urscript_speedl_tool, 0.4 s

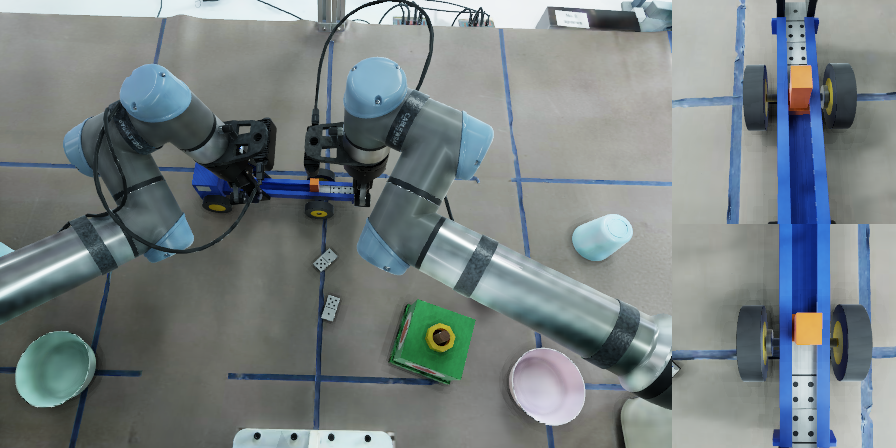R 56 754 347, 1 100 0, 5 0 100, 22. L -130 765 357, 34 94 0, -4 1 -100, 33. Camera 807, 1 94 35, 100 -1 0

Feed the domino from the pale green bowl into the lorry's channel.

speedl(in_tool([0.000, 0.000, 0.001, 0.00, 0.00, 0.00]), a=5) # right
rq_move(156) # right
speedl(in_tool([0.000, 0.000, 0.000, 0.00, 0.00, 0.00]), a=5) # left
rq_move(255) # left
